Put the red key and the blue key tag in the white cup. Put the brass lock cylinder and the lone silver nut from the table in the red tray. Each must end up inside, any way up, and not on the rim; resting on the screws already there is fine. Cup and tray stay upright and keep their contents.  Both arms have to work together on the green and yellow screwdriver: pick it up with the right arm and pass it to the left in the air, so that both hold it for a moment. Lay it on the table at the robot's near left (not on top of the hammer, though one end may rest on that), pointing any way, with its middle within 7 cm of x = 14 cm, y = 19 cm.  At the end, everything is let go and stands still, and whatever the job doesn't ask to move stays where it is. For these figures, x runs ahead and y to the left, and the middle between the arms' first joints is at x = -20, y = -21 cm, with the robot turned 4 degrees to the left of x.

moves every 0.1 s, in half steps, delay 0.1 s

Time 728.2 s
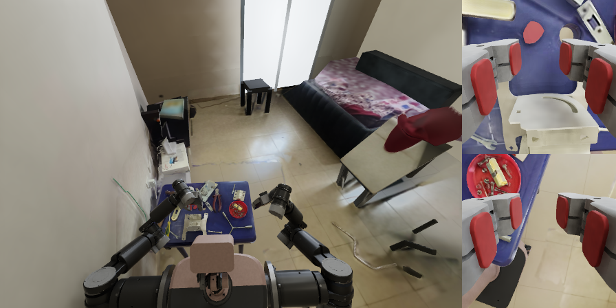C549 R541772383485594531592501539047e578729334 L437801390501599517600499496055e403724330

hold
R500500500500500500505
hold
hold
hold
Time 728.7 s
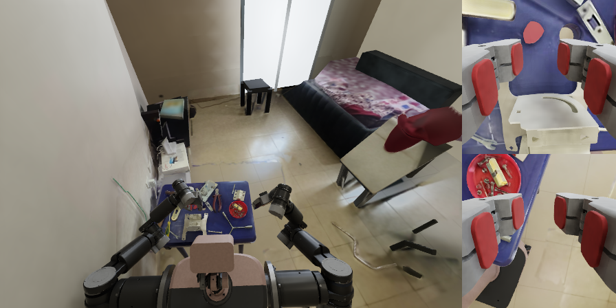C549 R541772383485594531592501539046e578729334 L437801390501599517600499496052e403724330

hold
hold
hold
R500500500500500500505
hold
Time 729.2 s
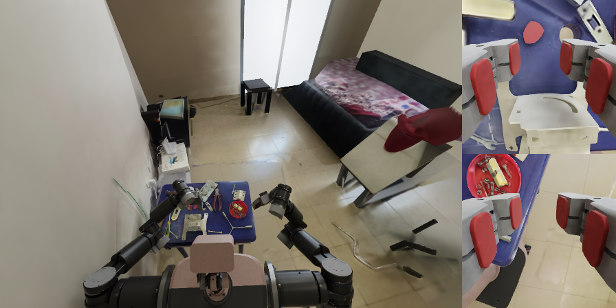C549 R541772383485594531592501539047e578729334 L437801390501599517600499496048e403724330

hold
R500500500500500500505
hold
hold
hold
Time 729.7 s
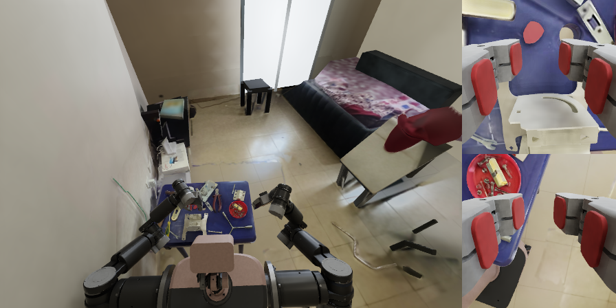C549 R541772383485594531592501539044e578729334 L437801390501599517600499496053e403724330

hold
hold
hold
R500500500500500500506
hold
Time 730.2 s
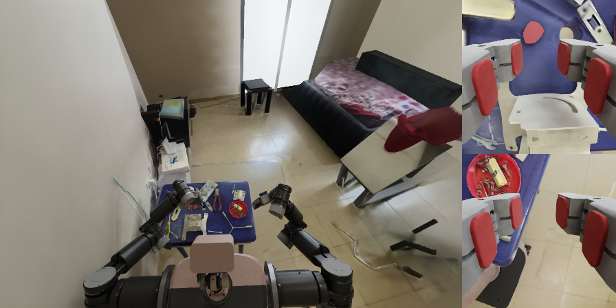C549 R541772383485594531592501539048e578729334 L437801390501599517600499496050e403724330

hold
hold
hold
hold
hold
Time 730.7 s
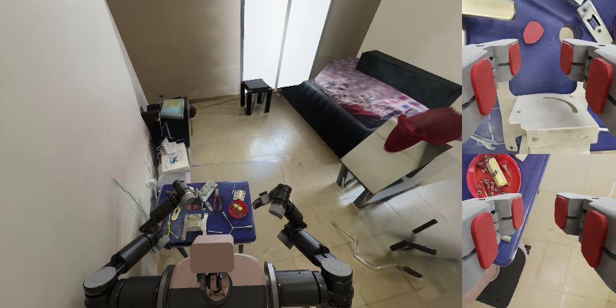C549 R541772383485594531592501539045e578729334 L437801390501599517600499496048e403724330

hold
hold
hold
R500500500500500500505
hold
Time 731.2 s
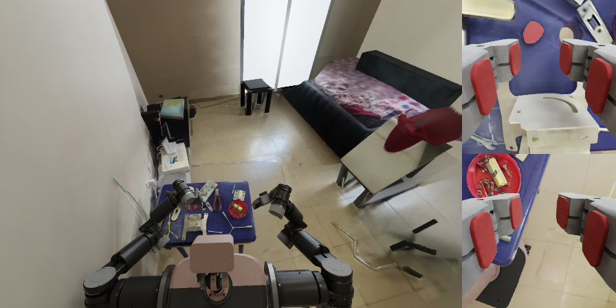C549 R541772383485594531592501539047e578729334 L437801390501599517600499496055e403724330

hold
R500500500500500500505 L500500500500500500505
hold
hold
L500500500500500500507
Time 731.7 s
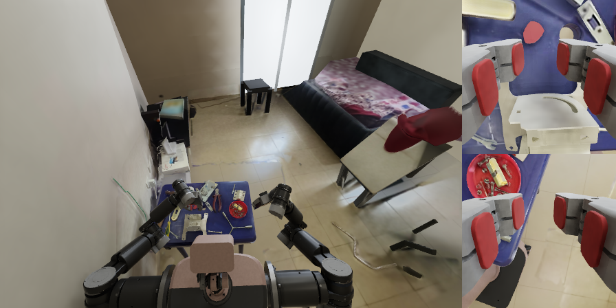C549 R541772383485594531592501539047e578729334 L437801390501599517600499496054e403724330

hold
hold
L500500500500500500505
R500500500500500500505
hold
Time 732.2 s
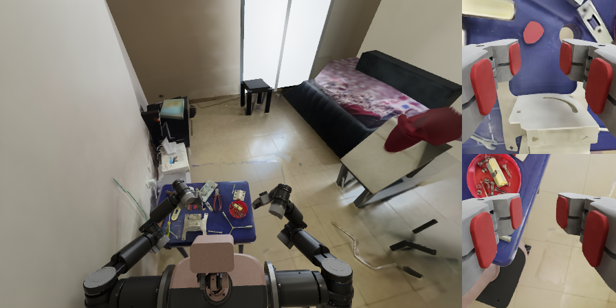C549 R541772383485594531592501539048e578729334 L437801390501599517600499496051e403724330

L498500501500500500505
hold
hold
L500500500500500500506
hold
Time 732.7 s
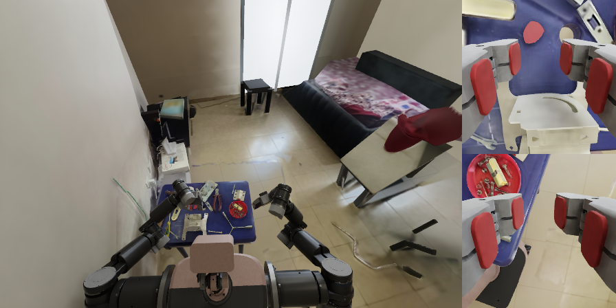C549 R541772383485594531592501539046e578729334 L437801390501599517600499496055e403724330

hold
L500500500500500500506
hold
R500500500500500500505
L500500500500500500505
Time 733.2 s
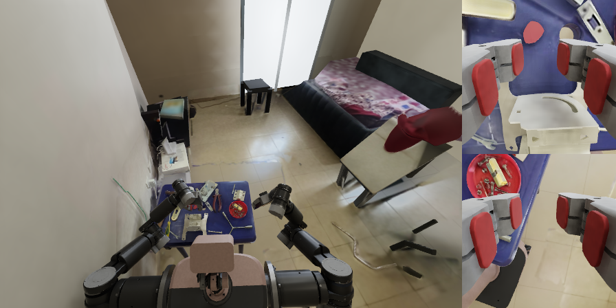C549 R541772383485594531592501539048e578729334 L437801390501599517600499496051e403724330

hold
hold
L500500500500500500505
hold
hold
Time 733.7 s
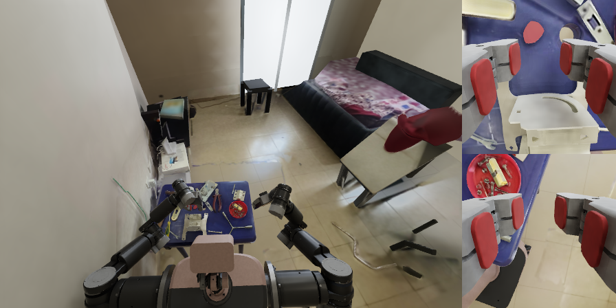C549 R541772383485594531592501539045e578729334 L437801390501599517600499496047e403724330

L500500500500500500505
hold
hold
R500500500500500500505 L500500500500500500505
hold
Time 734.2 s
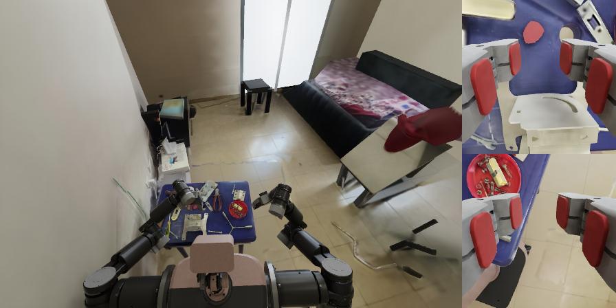C549 R541772383485594531592501539048e578729334 L437801390501599517600499496055e403724330

hold
R500500500500500500505 L500500500500500500506
hold
hold
L500500500500500500505
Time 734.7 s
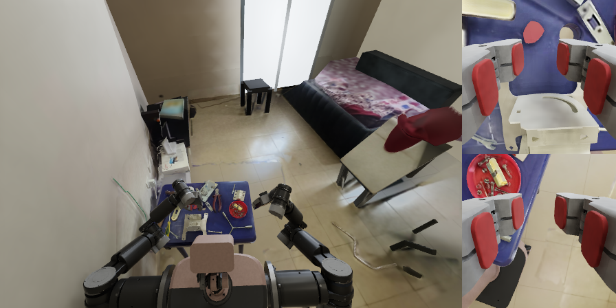C549 R541772383485594531592501539045e578729334 L437801390501599517600499496054e403724330

hold
hold
L502500499500500500506
R500500500500500500505
hold
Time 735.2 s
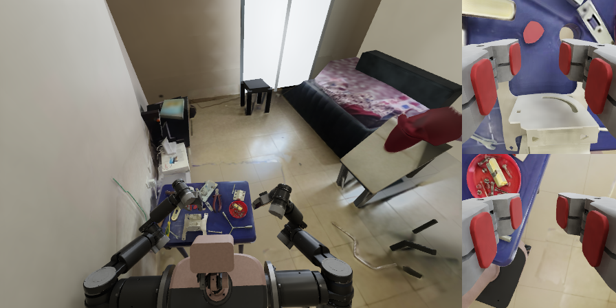C549 R541772383485594531592501539047e578729334 L437801390501599517600499496046e403724330

L500500500500500500508
R500500500500500500505
hold
L500500500500500500507
hold
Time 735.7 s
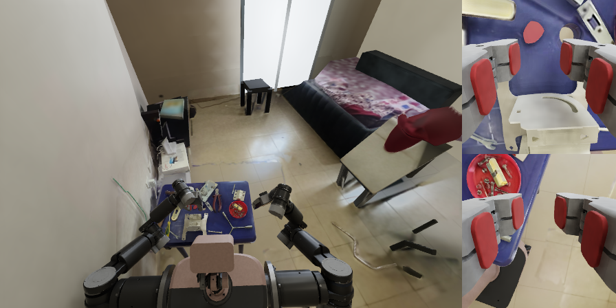C549 R541772383485594531592501539045e578729334 L437801390501599517600499496055e403724330

hold
L500500500500500500507
hold
R500500500500500500505
L500500500500500500508
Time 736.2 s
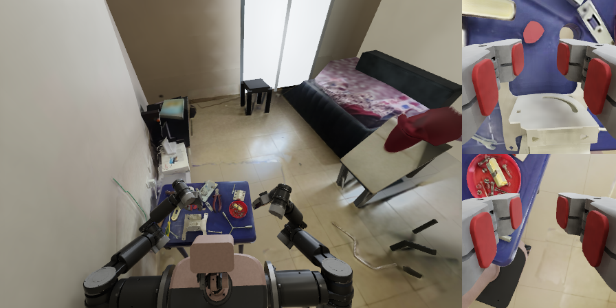C549 R541772383485594531592501539048e578729334 L437801390501599517600499496051e403724330

L501502502501516502460
L502502506501532504460
L502502508500546506500
L505502509500556506500
L503500510500558506500
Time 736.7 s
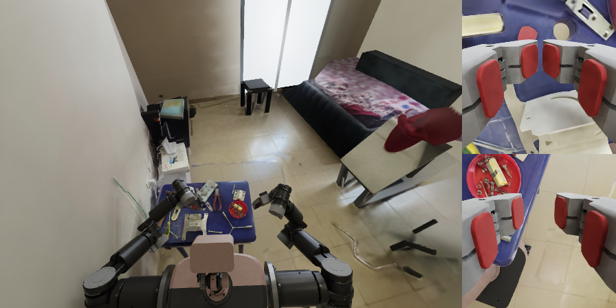C549 R541772383485594531592501539044e578729334 L438801391503599516595502468012e401722331

L502500508500558508500
L503502510500556508500
L503502510500556508500
R500500500500500500506 L503502511502558508500
L503504511502558506500
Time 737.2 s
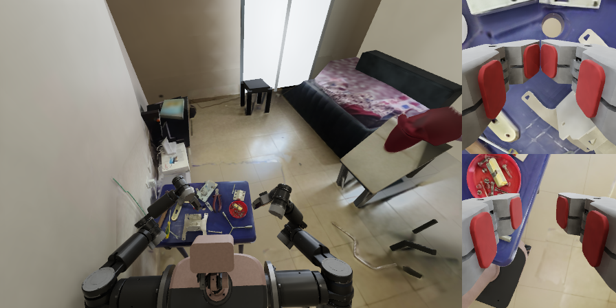C549 R541772383485594531592501539048e578729334 L439802394505599515558509419011e400717333

L502506512502558508500
L500506515502556508500e513492500
L499510519504556505500e510496499
L503514522506556505500
L495520526503536503500
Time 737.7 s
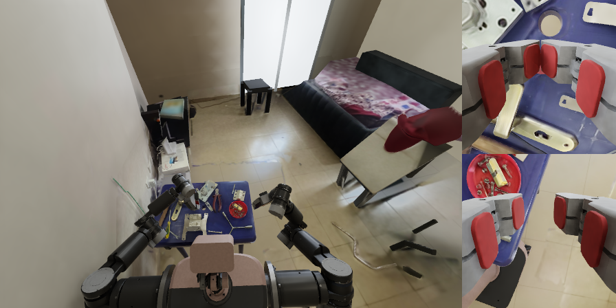C549 R541772383485594531592501539045e578729334 L439804398507599514512513402011e401714333

L493522525501516502500
L496510514
hold
hold
hold
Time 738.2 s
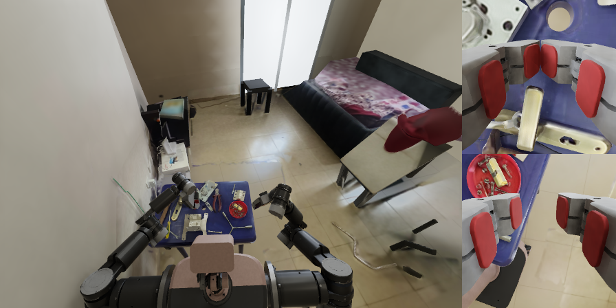C549 R541772383485594531592501539046e578729334 L438807402508599514500514401011e404710333

hold
R500500500500500500505
hold
hold
hold
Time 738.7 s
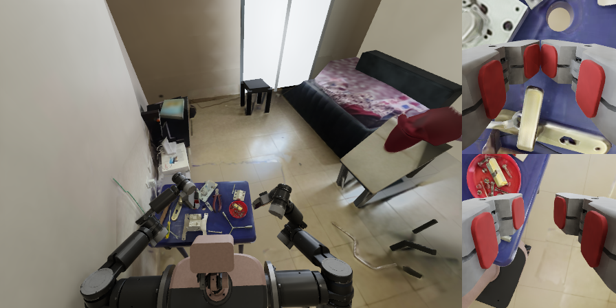C549 R541772383485594531592501539047e578729334 L438807402508599514500514401011e404710333

hold
hold
hold
hold
hold
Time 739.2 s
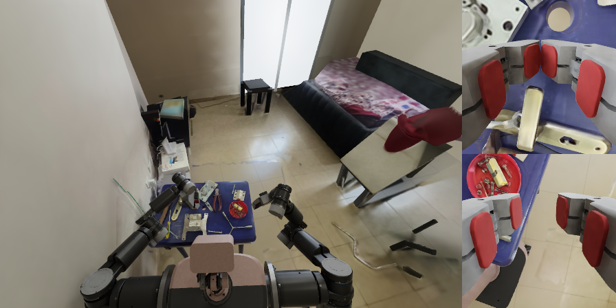C549 R541772383485594531592501539044e578729334 L438807402508599514500514401011e404710333

hold
hold
hold
hold
R500500500500500500506
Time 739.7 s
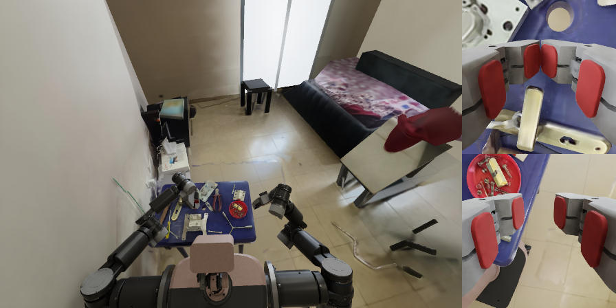C549 R541772383485594531592501539045e578729334 L438807402508599514500514401011e404710333

hold
hold
hold
hold
hold
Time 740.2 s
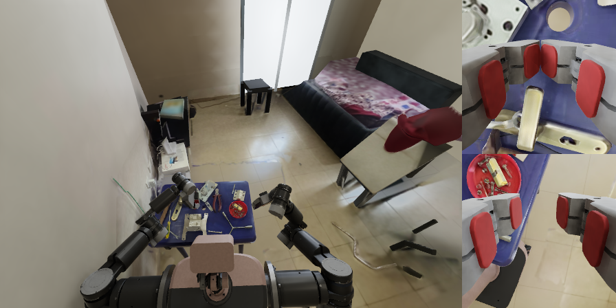C549 R541772383485594531592501539045e578729334 L438807402508599514500514401011e404710333

hold
hold
hold
hold
R502500499500500500505
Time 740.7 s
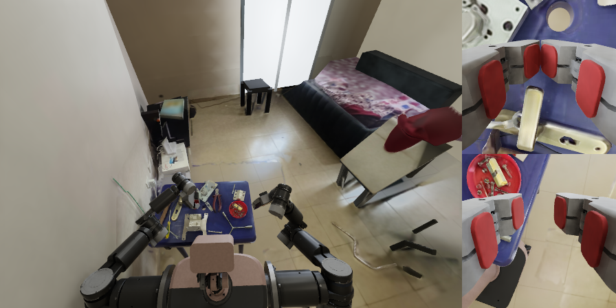C549 R541772383485594531592501539049e578729334 L438807402508599514500514401011e404710333

hold
hold
R500500500500500500505
hold
hold
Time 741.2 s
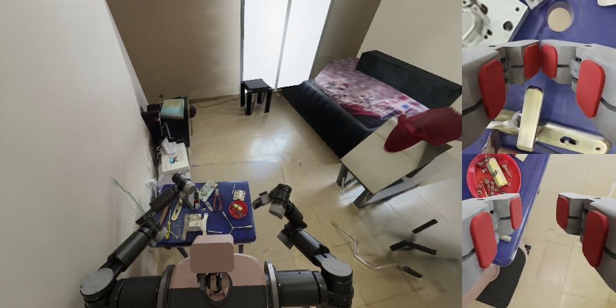C549 R541772383485594531592501539046e578729334 L438807402508599514500514401011e404710333

hold
hold
hold
hold
R500500500500500500505
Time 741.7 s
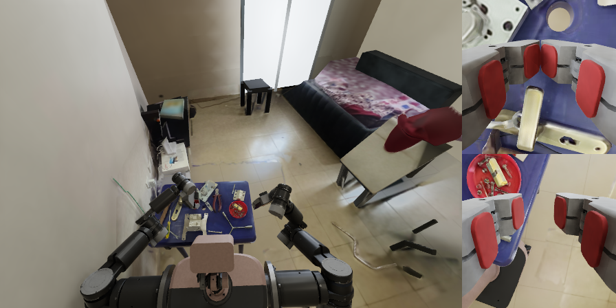C549 R541772383485594531592501539049e578729334 L438807402508599514500514401011e404710333

hold
hold
hold
hold
hold
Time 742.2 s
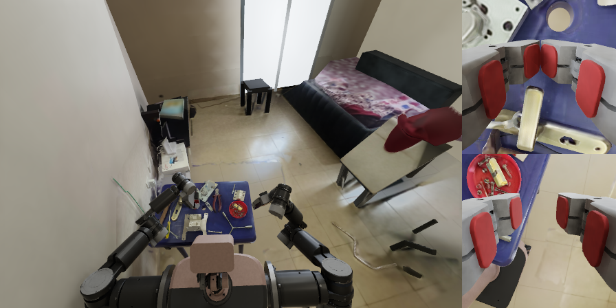C549 R541772383485594531592501539045e578729334 L438807402508599514500514401011e404710333

hold
R500500500500500500505
hold
hold
hold
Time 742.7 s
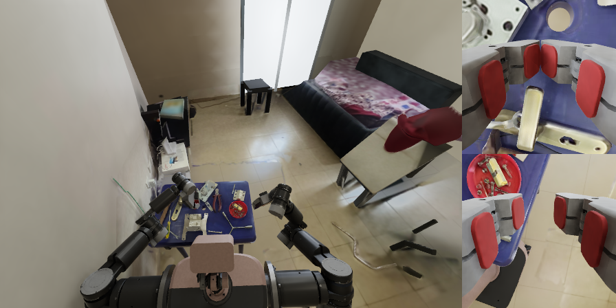C549 R541772383485594531592501539047e578729334 L438807402508599514500514401011e404710333

hold
hold
hold
R500500500500500500505
hold
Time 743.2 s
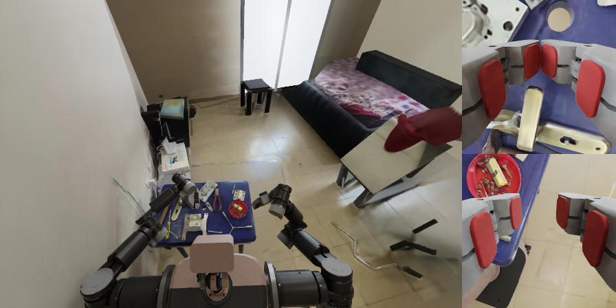C549 R541772383485594531592501539047e578729334 L438807402508599514500514401011e404710333

hold
hold
hold
hold
hold
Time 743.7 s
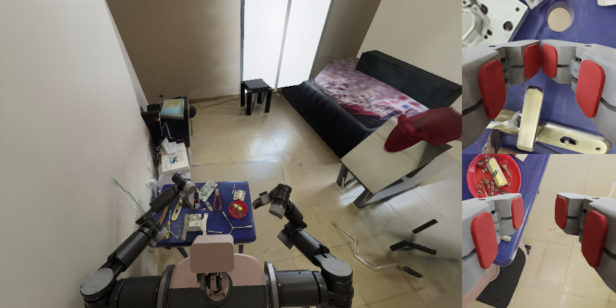C549 R541772383485594531592501539044e578729334 L438807402508599514500514401011e404710333

R500500500500500500505
L502500499
L504500499
R500500500500500500505 L504502499
L504504499
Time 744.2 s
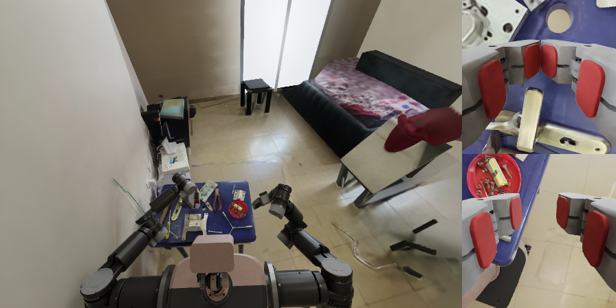C549 R541772383485594531592501539048e578729334 L438807402508599514499514401011e404710333

L502504499
hold
L500504500e496510499
L500504500e496510499
L501504498e494510500
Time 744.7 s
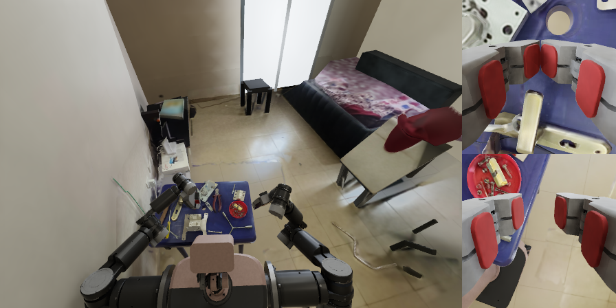C549 R541772383485594531592501539045e578729334 L439808402508599514500514401011e404710333

Le492510500
L500502500
L500502500
R500500500500500500506 L502502499
L500504500
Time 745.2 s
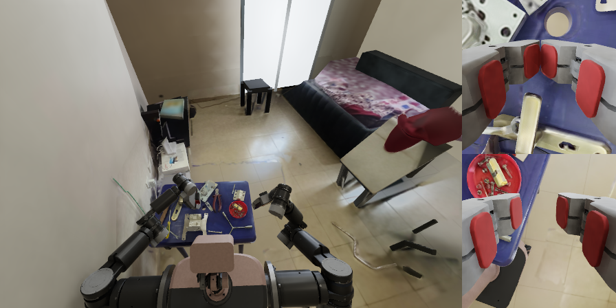C549 R541772383485594531592501539048e578729334 L439808402508599514499514401011e405711333

L500500500
L500500500
hold
L500500500
L500498500
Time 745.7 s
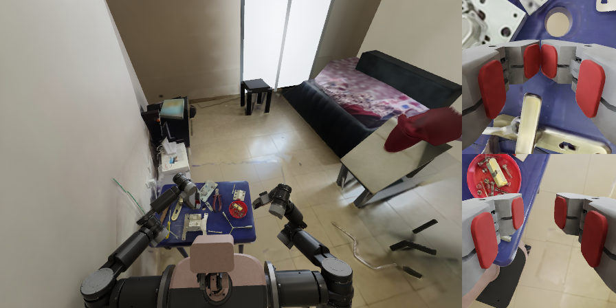C549 R541772383485594531592501539046e578729334 L439808402508599514500514401011e405711333

L499496498
hold
hold
R500500500500500500505
hold
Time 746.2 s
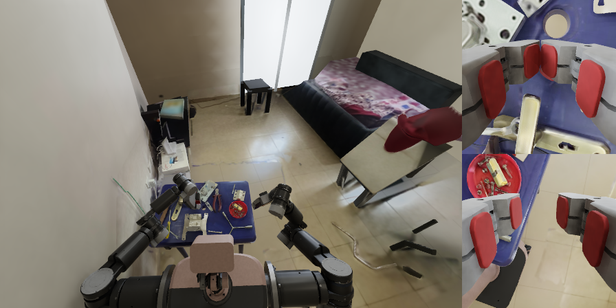C549 R541772383485594531592501539048e578729334 L440808402508599514499514401011e405711333

hold
hold
hold
hold
hold
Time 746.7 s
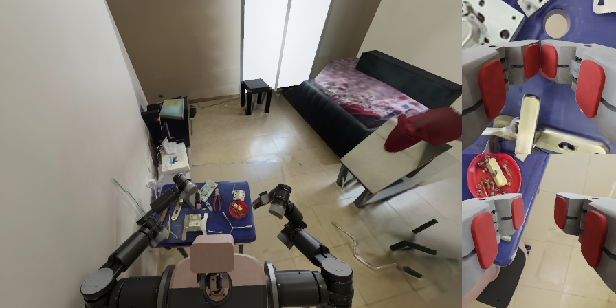C549 R541772383485594531592501539046e578729334 L440808402508599514499514401011e405711333

hold
hold
hold
R500500500500500500505
hold
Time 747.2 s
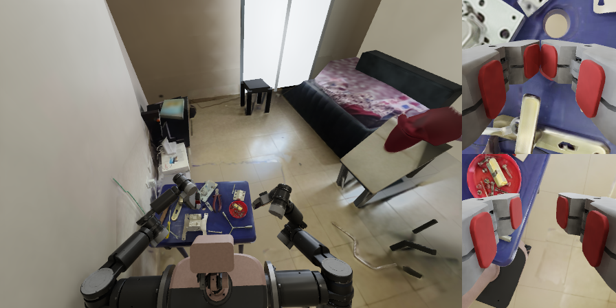C549 R541772383485594531592501539048e578729334 L440808402508599514499514401011e404711333

hold
R500500500500500500505
hold
hold
hold
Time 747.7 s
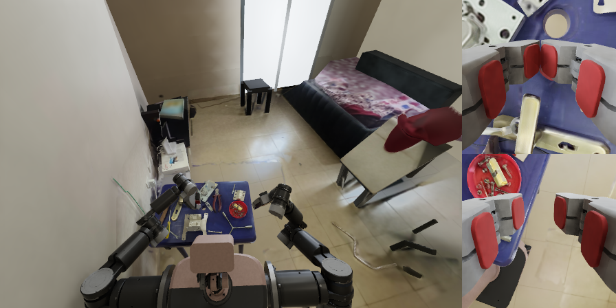C549 R541772383485594531592501539046e578729334 L440808402508599514499514401011e404711333

hold
hold
hold
R500500500500500500506
hold
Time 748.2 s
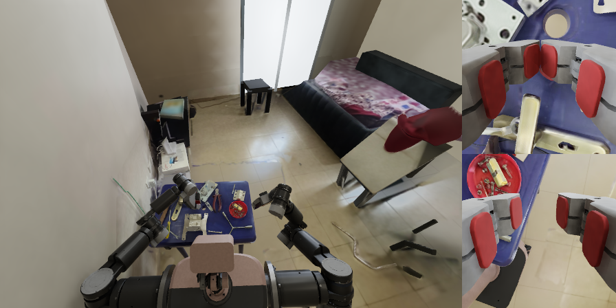C549 R541772383485594531592501539048e578729334 L440808402508599514499514401011e404711333

hold
hold
hold
hold
hold
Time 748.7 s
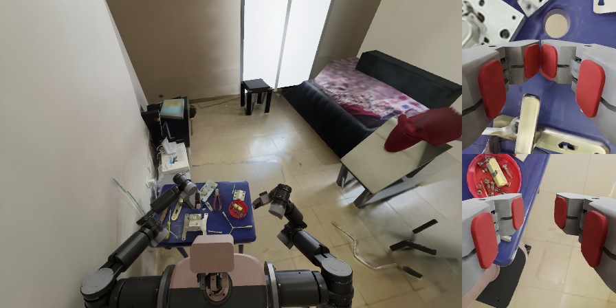C549 R541772383485594531592501539044e578729334 L440808402508599514499514401011e404711333

hold
hold
hold
R500500500500500500505
hold
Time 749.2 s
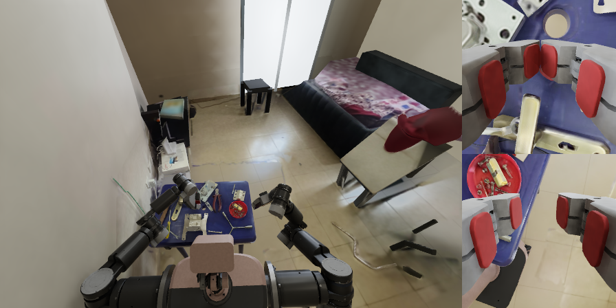C549 R541772383485594531592501539048e578729334 L440808402508599514499514401011e404711333

L499500502
L495502504
L496504501
L499504502
L501504502
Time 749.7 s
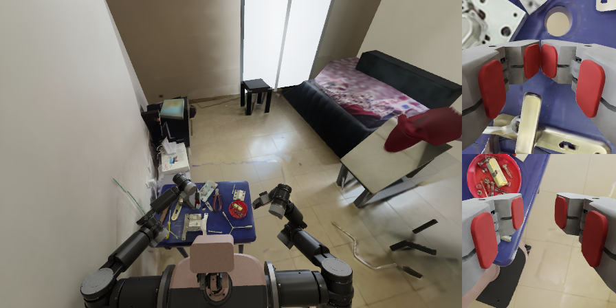C549 R541772383485594531592501539044e578729334 L439808402508599514500514401011e405711333

R500500500500500500505
hold
hold
L501500498499498498500
L501500496499496498500
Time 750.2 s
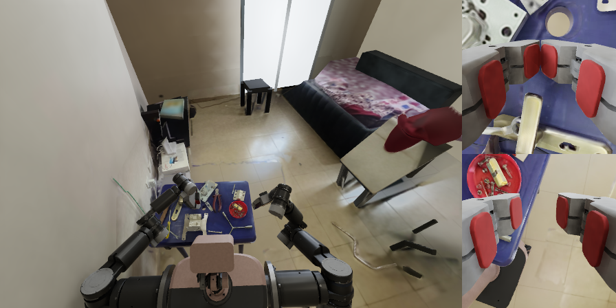C549 R541772383485594531592501539048e578729334 L439808402508599514500515401011e405711333

L502500491498494501500
L505502488496492501500
L505500490498488499500
L505500490498486499500
L507502488496486499500
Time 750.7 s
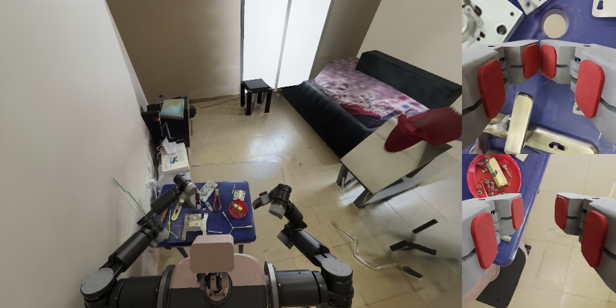C549 R541772383485594531592501539045e578729334 L440808400508599513509513401011e405711333

L505500488496486499500
L502500493498492499500
L505500494497484497500
R500500500500500500506 L504500493497474497500
L503500495499484498500
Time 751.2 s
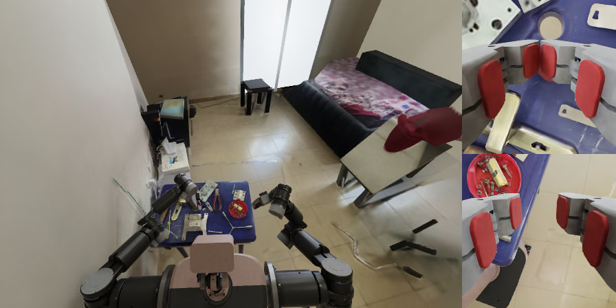C549 R541772383485594531592501539048e578729334 L440808398507599511525509404011e406711333

L503502495499486498500
L500504494497478497500
L501502496498486499500
L501502496498486499500
L501500496499478498500
